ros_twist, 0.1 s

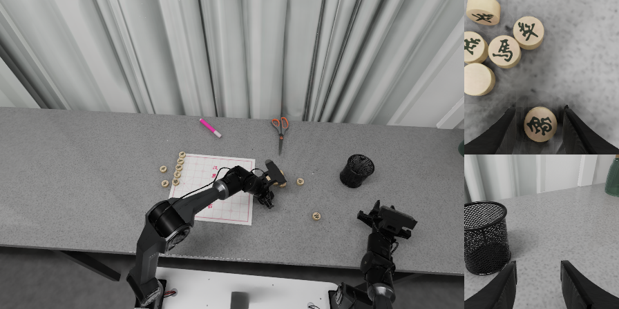R 255 -415 115, 89 -37 -25, -38 -92 1, 36. L 328 -59 18, 24 -40 -88, -86 -50 0, 36. Camera -116 43 905, 56 3 -82, 6 -100 0

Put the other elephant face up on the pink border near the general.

right_twist: {linear: {x: 0.000, y: 0.000, z: 0.000}, angular: {x: 0.00, y: 0.00, z: 0.00}}
right_gripper: {position: 0.036}
left_twist: {linear: {x: 0.000, y: 0.000, z: 0.000}, angular: {x: 0.00, y: 0.00, z: 0.00}}
left_gripper: {position: 0.034}
